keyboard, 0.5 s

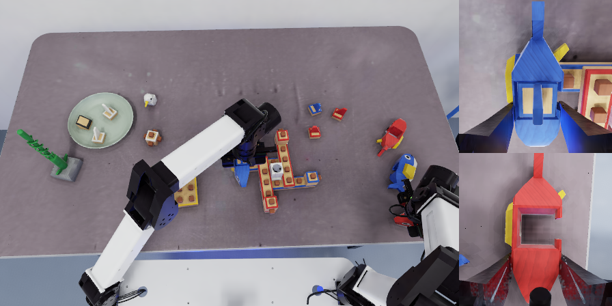R 495 828 182, 37 93 5, 10 1 -99, 40. L 42 804 323, 0 100 -1, 99 0 11, 40. Camera 866, 1 91 41, 100 -1 0

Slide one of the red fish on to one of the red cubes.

R> a9 r23 s5 k2 q4 j1 x40 L> a1 x40
